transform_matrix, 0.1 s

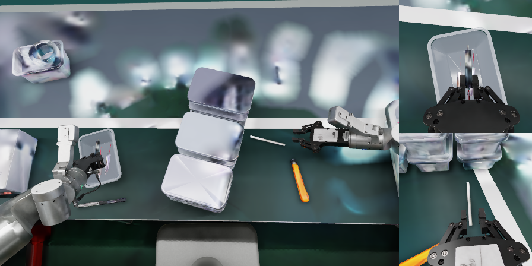R 452 -267 99, 22 84 -50, 97 -25 0, 18. L 381 341 90, 63 7 -78, 12 -99 1, 10. Camera 172 -8 849, 36 4 -93, 3 -100 -4
right matrix: 0.128 0.968 0.216 0.452 0.488 -0.251 0.836 -0.267 0.863 -0.001 -0.505 0.099; gripper: 0.018
left matrix: 0.771 0.120 0.625 0.381 0.097 -0.993 0.071 0.341 0.629 0.005 -0.777 0.090; gripper: 0.010

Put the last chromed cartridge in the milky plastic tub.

right matrix: 0.127 0.968 0.217 0.452 0.488 -0.252 0.836 -0.267 0.863 0.000 -0.505 0.099; gripper: 0.019
left matrix: 0.769 0.122 0.627 0.382 0.100 -0.993 0.069 0.341 0.631 0.009 -0.776 0.081; gripper: 0.000
